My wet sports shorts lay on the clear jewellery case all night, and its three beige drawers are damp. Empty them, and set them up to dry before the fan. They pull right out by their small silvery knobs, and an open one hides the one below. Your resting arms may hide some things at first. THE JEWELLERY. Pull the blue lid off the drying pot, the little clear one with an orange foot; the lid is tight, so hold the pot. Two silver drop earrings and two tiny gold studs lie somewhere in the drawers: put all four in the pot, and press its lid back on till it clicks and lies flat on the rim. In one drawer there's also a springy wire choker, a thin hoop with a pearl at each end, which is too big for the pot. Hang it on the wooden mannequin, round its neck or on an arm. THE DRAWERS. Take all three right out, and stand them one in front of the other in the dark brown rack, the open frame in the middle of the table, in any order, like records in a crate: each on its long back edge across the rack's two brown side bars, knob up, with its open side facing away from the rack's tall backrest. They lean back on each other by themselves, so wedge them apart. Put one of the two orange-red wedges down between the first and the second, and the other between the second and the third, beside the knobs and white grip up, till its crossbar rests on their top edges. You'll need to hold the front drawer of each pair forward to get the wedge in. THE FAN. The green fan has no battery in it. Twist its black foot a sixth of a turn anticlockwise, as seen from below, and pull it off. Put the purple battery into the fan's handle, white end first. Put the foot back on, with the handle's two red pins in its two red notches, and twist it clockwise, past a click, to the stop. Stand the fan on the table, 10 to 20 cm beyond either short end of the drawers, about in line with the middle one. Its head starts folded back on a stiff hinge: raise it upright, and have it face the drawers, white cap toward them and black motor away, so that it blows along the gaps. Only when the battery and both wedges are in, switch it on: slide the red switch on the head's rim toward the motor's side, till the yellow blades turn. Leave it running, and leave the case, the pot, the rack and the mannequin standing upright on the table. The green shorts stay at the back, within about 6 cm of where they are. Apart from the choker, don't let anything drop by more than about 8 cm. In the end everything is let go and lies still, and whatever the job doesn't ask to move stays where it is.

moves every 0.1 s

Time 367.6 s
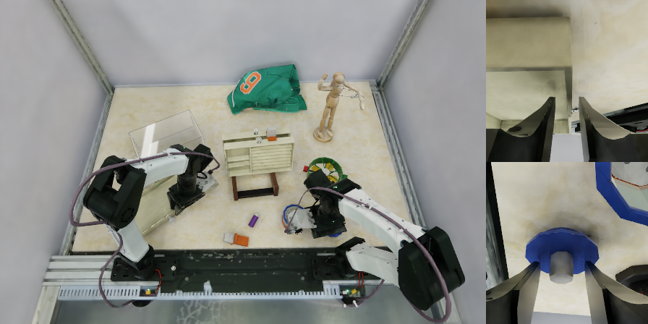C560 R563732323501600499478501598045 L438734339482597486561500421023

hold
hold
hold
R499500500500500500460 L500499499500500501476
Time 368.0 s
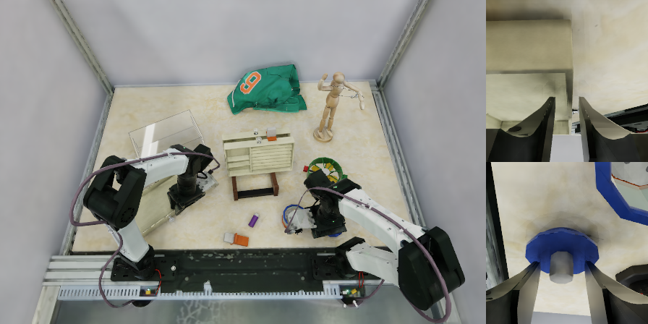C560 R563732323501600499478501598039 L438734339482597486561500421018

R500500500500500500460 L500499500500500501476
R500500500500500500468 L499499500500500500486
R499500500500500500479 L500499500
R500500500500500500479 L500499500
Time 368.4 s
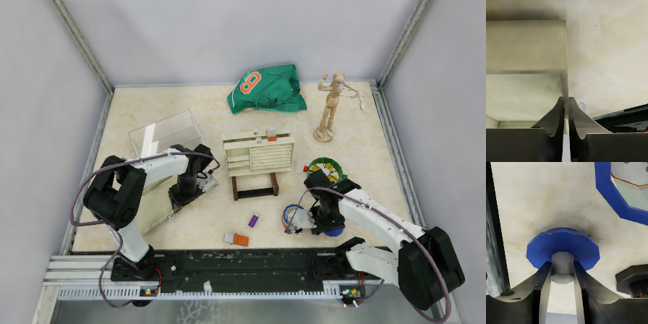C560 R563732323501600499478501598022 L438734339482597486561500421003

R500500500500500500479 L500499499
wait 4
R500489500
R500478500
R501466498499500499490
R502458495498500499490
R500458493498502497490
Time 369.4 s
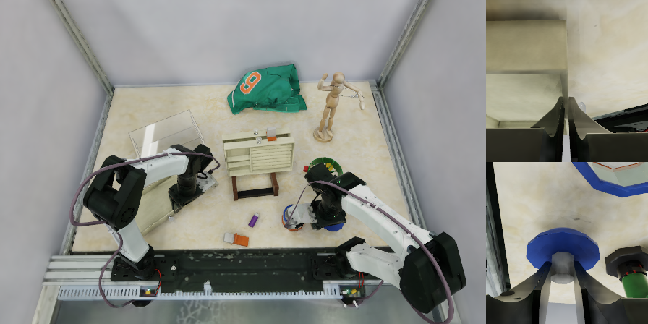C560 R562724325500600501479499598022 L438734339482597486561500421003

R497461493498505495490
R475464497499505494490
R455465501499506493490
R437481504499504499490
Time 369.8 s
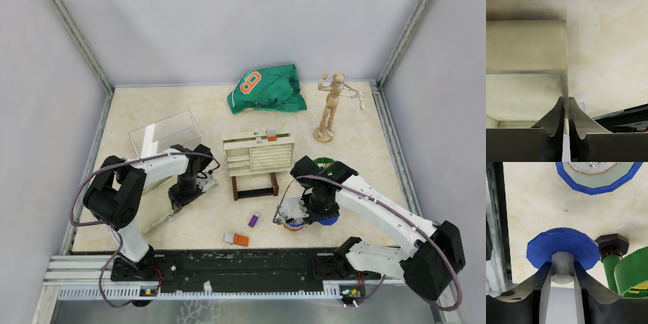C560 R552713326503600502475499597022 L438734339482597486561500421003

R430496506501505505490
R445508504500506505490
R453507506500505504490
R467504506500505504490
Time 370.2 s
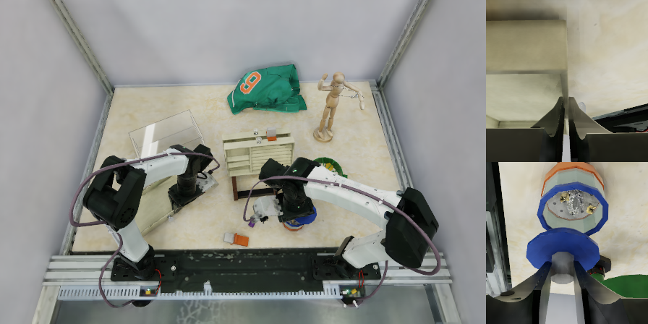C560 R538715328506600500476502597022 L438734339482597486561500421003

R478501503500504504490
R488497499500503504490
R491495498500502504490
R492495497499501504490
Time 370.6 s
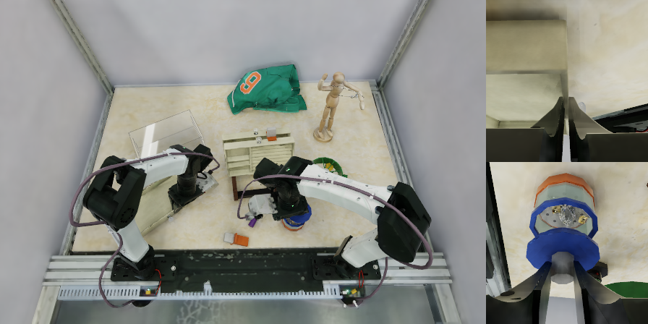C560 R535716329505600500478501598022 L438734339482597486561500421003

R492495497499501503490
R493496497499501503490
R495497498
R499499498
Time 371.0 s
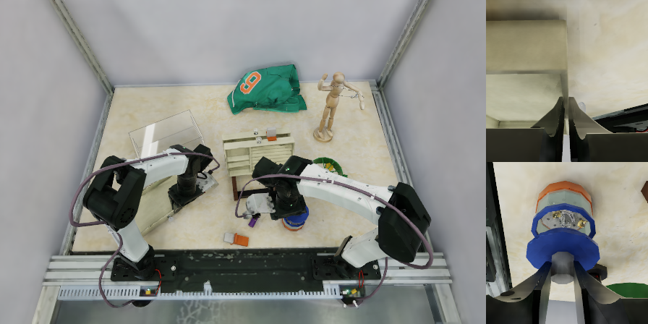C560 R533716329502600500479501598022 L438734339482597486561500421003

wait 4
R500503501
R499507501501502500490
R499511500
R500515500500504499490
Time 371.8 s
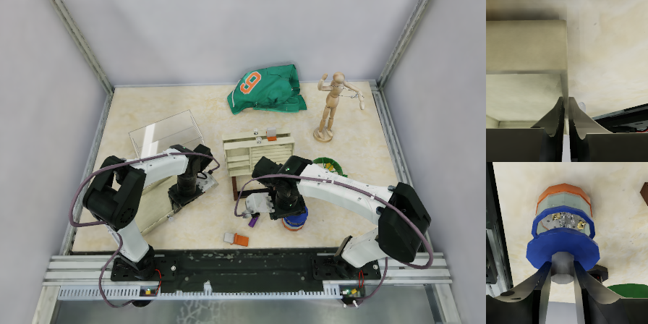C560 R533716329501600500481500598022 L438734339482597486561500421003

R501514499500503499490
R503512499
R502515500
R501519500500500499490
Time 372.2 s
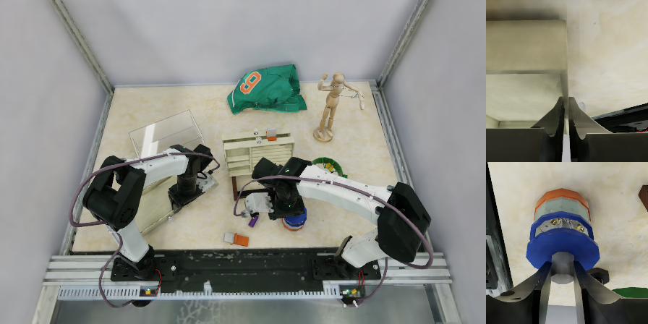C560 R532717329500600501483499598022 L438734339482597486561500421003

R502523500
R502524500
R502523500
R501521500
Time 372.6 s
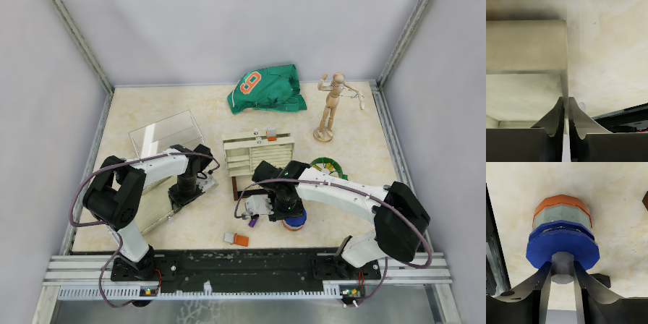C560 R532721329500600501483499598022 L438734339482597486561500421003

R502522500
R502524499
R503527498498500498490
R503529498498500497490
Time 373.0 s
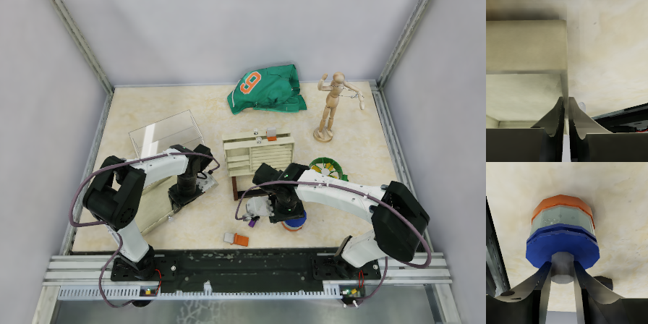C560 R533723328500600501483499599022 L438734339482597486561500421003

R501521499
R502519499
R502519499
R502519499
R502519499
R502519499
R502519499
R502519499
R502519499
R502514499
R501510499499500499490
R501506500
R500501500500500500490
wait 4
R500502500500500500523
R500502500500500500523
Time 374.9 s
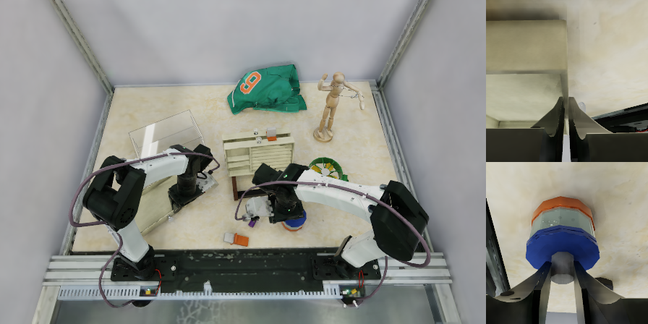C560 R533723328500600501483499599022 L438734339482597486561500421003

R500502500500500500522
hold
hold
hold
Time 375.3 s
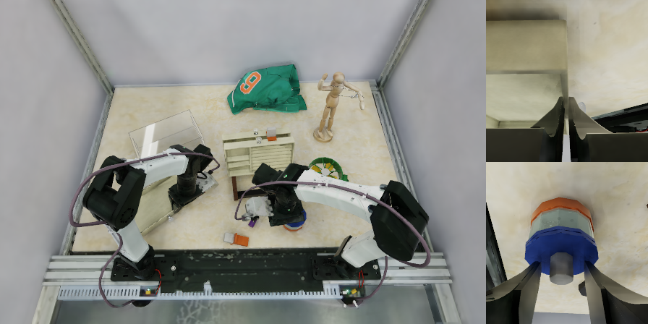C560 R532723329500600501483499599044 L438734339482597486561500421003

R501502499
R502501498
R502501498
R502491498
R502481498
R503470497
R502461498499500499500
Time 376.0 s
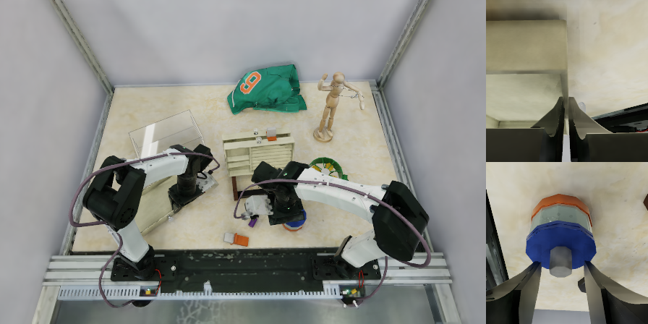C560 R532720329500600501483499599044 L438734339482597486561500421003

R493466493499505497500
R485474488498510495500
R475488483498514492500
R470499482498516490500
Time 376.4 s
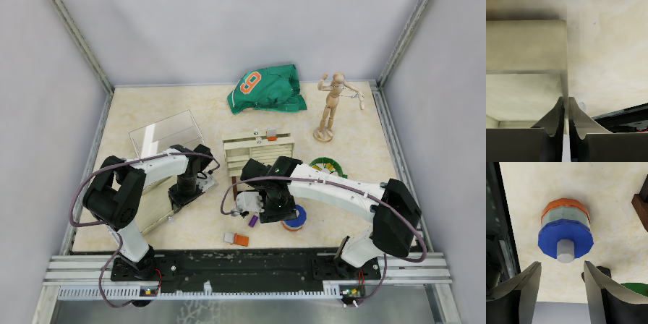C560 R524713326501600500489500599044 L438734339482597486561500421003

R467503483499517489500
R477501489501514492500
R476499491502513492500
R474499491503512492500
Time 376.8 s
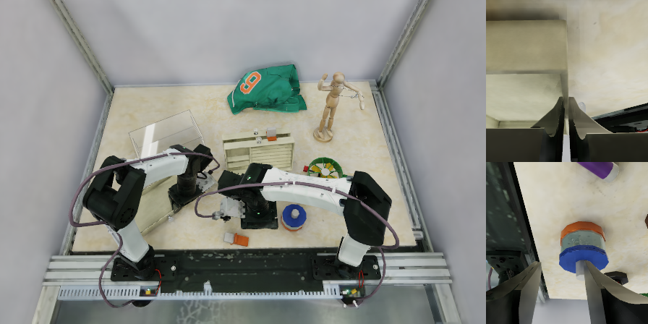C560 R514715321508600497500503600044 L438734339482597486561500421003

R465500490503511491500
R476501492503508492500
R478501493504507492500
R477499493504507493500
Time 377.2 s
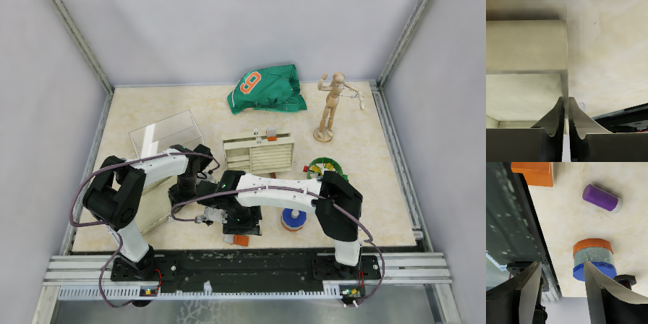C560 R503717317513599497507502600044 L438734339482597486561500421003

R466500492505506494500
R474502493504504494500
R477504495503503495500
R480503498503503495500
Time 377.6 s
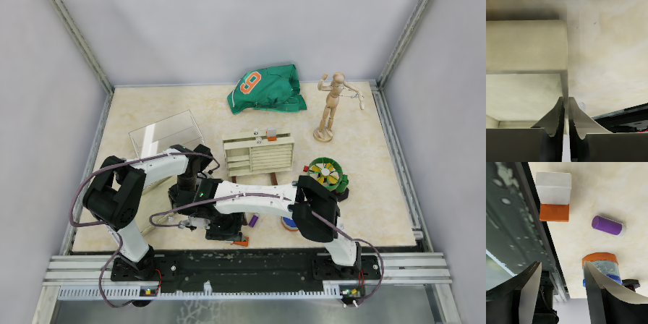C560 R492720314515599498510500600044 L438734339482597486561500421003

R477502500503502497500
R480503499503501497500
R488502499502500496500
R491501500502501497500
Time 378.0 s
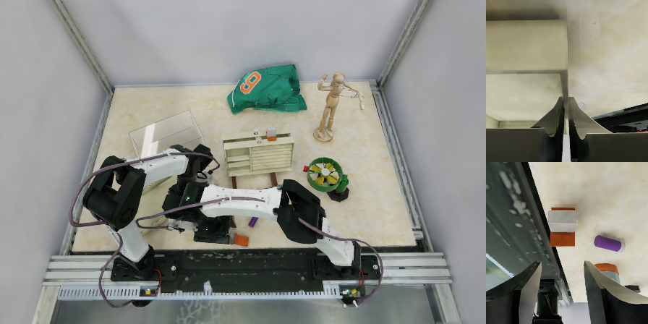C560 R484722313515599499511500599044 L438734339482597486561500421003

R493500502501501497500
R494501502
R494501502
R496501501500500497500
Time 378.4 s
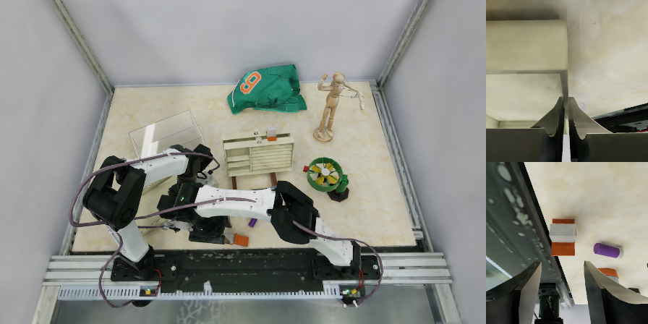C560 R480723313514599499512500599044 L438734339482597486561500421003

R496501501
R496501501500500498500
R498500501
hold
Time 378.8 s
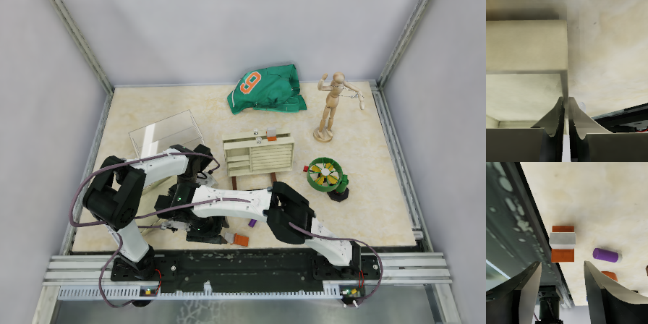C560 R478724314514599499512500599044 L438734339482597486561500421003

R501498500
R501498500
R502498500
R503498500
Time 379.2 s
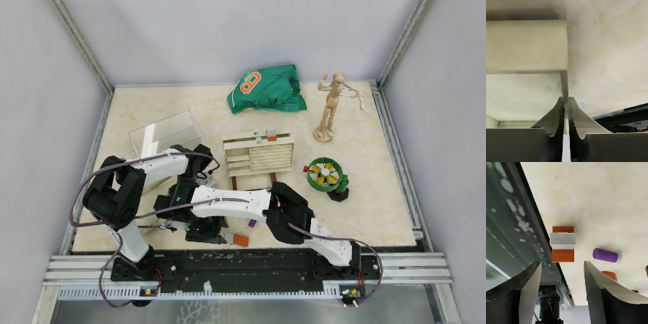C560 R478724314515599499512500599044 L438734339482597486561500421003

R503499500
R502499500
hold
hold
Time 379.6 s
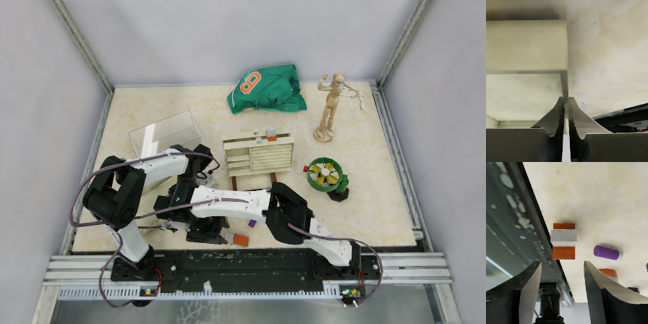C560 R479723313516599498512500599044 L438734339482597486561500421003

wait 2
R501507501
R502513501
R502519501
R500521501500500502500
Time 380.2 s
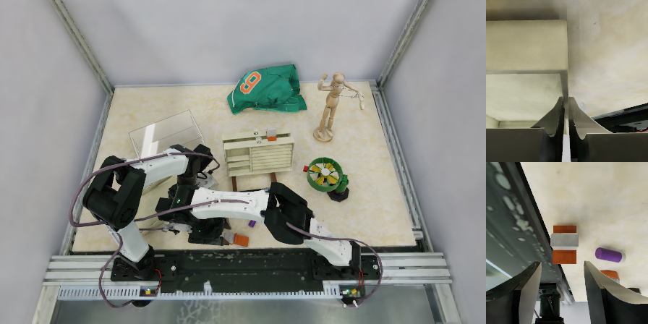C560 R480726313518598498512500599044 L438734339482597486561500421003

R496519503501500504500
R495514503501500505500
R496511503501500504500
R498509502500500503500
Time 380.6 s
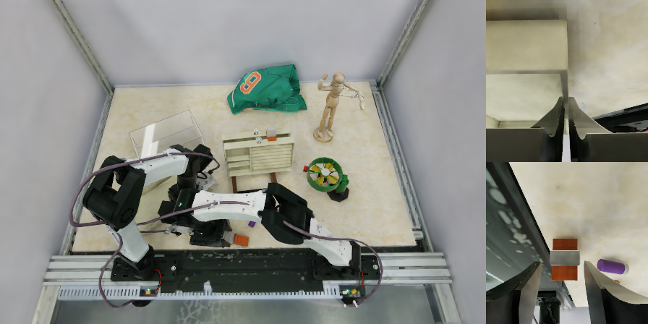C560 R480731313517598498512500599044 L438734339482597486561500421003

R500508502
R502509502
R502508502
R500504503
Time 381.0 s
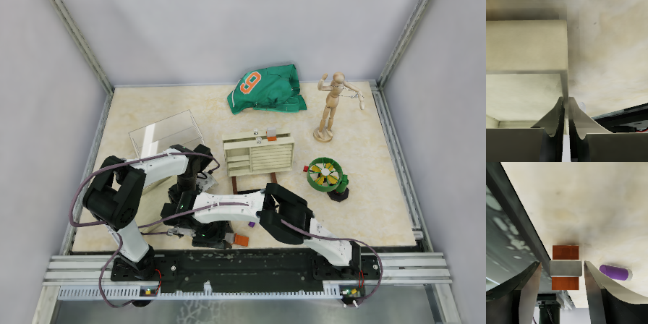C560 R482734312519598498512500599044 L438734339482597486561500421003

R498500503500500503500
R497499504501500503500
R498498503
R498498503
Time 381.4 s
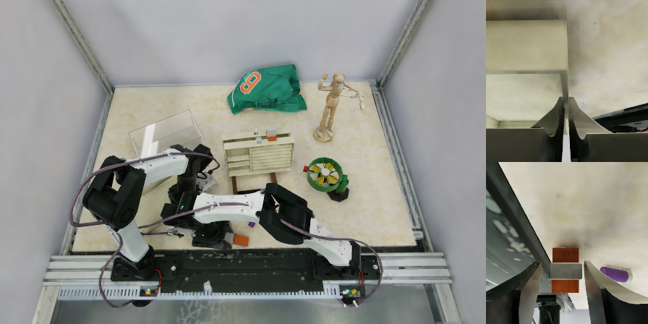C560 R481734312518598498512500599044 L438734339482597486561500421003

R499498503
R499497502
R499496503
R499495503
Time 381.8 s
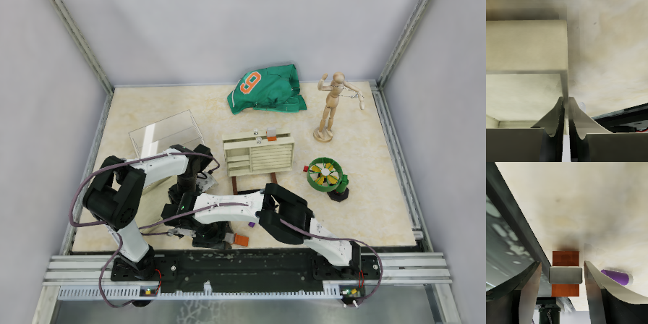C560 R481735312517598498512500599044 L438734339482597486561500421003

R499495502
R500496502
R500498501
hold
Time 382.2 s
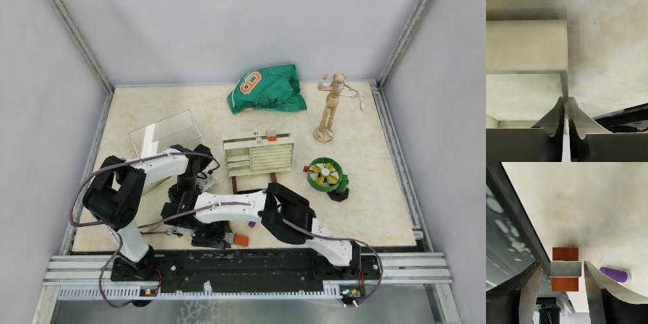C560 R481733313516599498512500599044 L438734339482597486561500421003

hold
hold
R501501500499499499460
R501501500499499499460
R501501500499499500470
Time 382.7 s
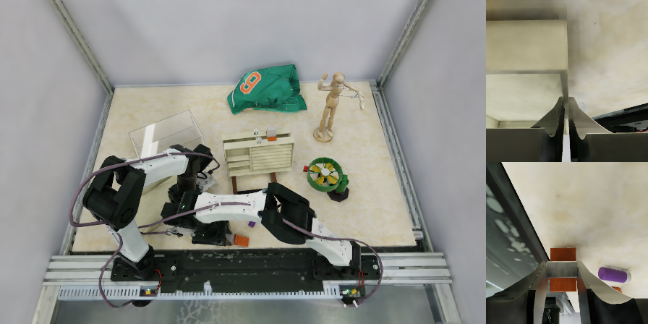C560 R481733313516599498512500599028 L438734339482597486561500421003

R501501500500500500473
R501501500500500500473
R501501500500500499473
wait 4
R504490500
R506479500
R511468501500500500490
R514458503
